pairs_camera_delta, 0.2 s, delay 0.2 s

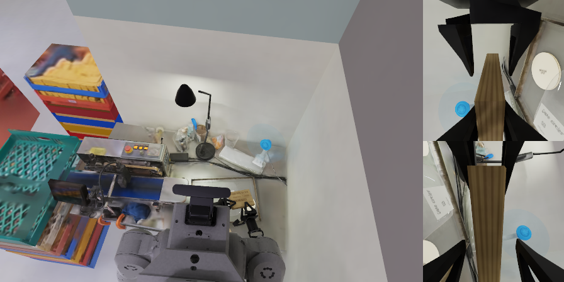R 198 385 1428, -27 -79 55, 24 -61 -76, 58. L 130 373 1418, 94 -8 34, -23 60 77, 25. Camera 1556, 1 -57 -82

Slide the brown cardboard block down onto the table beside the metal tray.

R: position x=-1 y=-6 z=+3 rotation rx=+0.3 ry=+0.3 rz=+0.1 grip=-58 | L: position x=+0 y=+2 z=+1 rotation rx=-0.1 ry=-0.1 rz=+0.2 grip=-25
